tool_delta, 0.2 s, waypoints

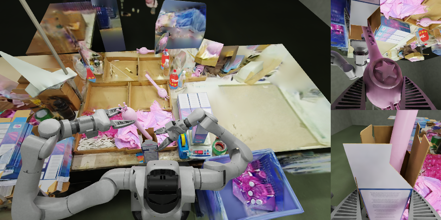R -42 1003 441, -78 58 -24, -29 0 96, 104. L -163 732 466, 77 39 50, -52 -5 85, 77. Camera 1280, 2 82 56, 100 -3 0

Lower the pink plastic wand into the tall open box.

R500500500500500500494 L528465550500516519490
